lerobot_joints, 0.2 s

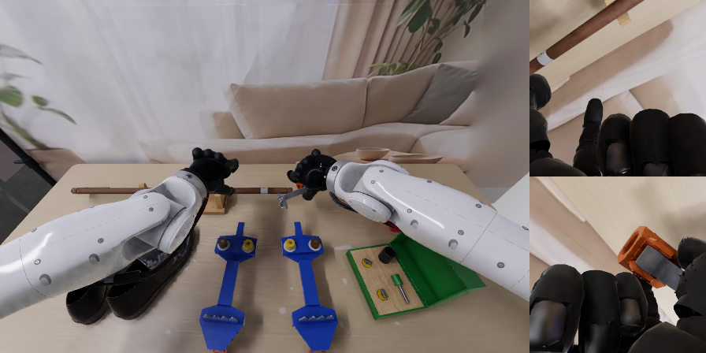R joints -40 -48 21 -82 -56 -5 11, 586 -116 142, 10 21 -97, -90 -40 -18, 34, tips -17 -127 203, 5 -170 205, -4 -124 120, -5 -129 104, 21 -117 96. L joints 41 -47 -15 -98 48 33 -13, 566 90 191, 27 -42 -87, 96 3 28, 46, tips -28 130 205, -4 180 198, -4 128 108, 4 136 94, 15 128 80. Camera 161 -10 622, 70 1 -72, 0 -100 -1
{"right_j1.pos": -39.6, "right_j2.pos": -47.9, "right_j3.pos": 21.3, "right_j4.pos": -82.5, "right_j5.pos": -56.3, "right_j6.pos": -5.1, "right_j7.pos": 11.2, "right_grip.pos": 39, "right_thumb_x.pos": -16.6, "right_thumb_y.pos": -126.7, "right_thumb_z.pos": 202.9, "right_index_x.pos": 5.0, "right_index_y.pos": -170.3, "right_index_z.pos": 204.7, "right_middle_x.pos": -3.8, "right_middle_y.pos": -123.5, "right_middle_z.pos": 119.5, "right_ring_x.pos": -4.8, "right_ring_y.pos": -128.9, "right_ring_z.pos": 103.9, "right_little_x.pos": 20.6, "right_little_y.pos": -117.4, "right_little_z.pos": 96.4, "left_j1.pos": 41.0, "left_j2.pos": -46.7, "left_j3.pos": -15.0, "left_j4.pos": -98.3, "left_j5.pos": 48.3, "left_j6.pos": 33.4, "left_j7.pos": -13.1, "left_grip.pos": 49, "left_thumb_x.pos": -27.6, "left_thumb_y.pos": 130.1, "left_thumb_z.pos": 205.3, "left_index_x.pos": -3.5, "left_index_y.pos": 179.9, "left_index_z.pos": 198.4, "left_middle_x.pos": -3.9, "left_middle_y.pos": 127.5, "left_middle_z.pos": 107.7, "left_ring_x.pos": 4.4, "left_ring_y.pos": 136.1, "left_ring_z.pos": 94.1, "left_little_x.pos": 14.8, "left_little_y.pos": 128.0, "left_little_z.pos": 80.0}

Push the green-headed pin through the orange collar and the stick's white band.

{"right_j1.pos": -39.8, "right_j2.pos": -52.3, "right_j3.pos": 22.0, "right_j4.pos": -76.1, "right_j5.pos": -54.1, "right_j6.pos": -1.6, "right_j7.pos": 14.7, "right_grip.pos": 0, "right_thumb_x.pos": -16.7, "right_thumb_y.pos": -126.6, "right_thumb_z.pos": 202.9, "right_index_x.pos": 4.9, "right_index_y.pos": -170.4, "right_index_z.pos": 204.8, "right_middle_x.pos": -3.8, "right_middle_y.pos": -123.5, "right_middle_z.pos": 119.6, "right_ring_x.pos": -4.7, "right_ring_y.pos": -128.9, "right_ring_z.pos": 104.0, "right_little_x.pos": 20.6, "right_little_y.pos": -117.4, "right_little_z.pos": 96.4, "left_j1.pos": 43.8, "left_j2.pos": -48.9, "left_j3.pos": -11.3, "left_j4.pos": -94.5, "left_j5.pos": 56.2, "left_j6.pos": 39.1, "left_j7.pos": -7.3, "left_grip.pos": 52, "left_thumb_x.pos": -27.2, "left_thumb_y.pos": 130.3, "left_thumb_z.pos": 205.3, "left_index_x.pos": -3.3, "left_index_y.pos": 179.6, "left_index_z.pos": 198.2, "left_middle_x.pos": -3.9, "left_middle_y.pos": 127.5, "left_middle_z.pos": 107.7, "left_ring_x.pos": 4.4, "left_ring_y.pos": 136.1, "left_ring_z.pos": 94.1, "left_little_x.pos": 14.8, "left_little_y.pos": 128.0, "left_little_z.pos": 80.1}
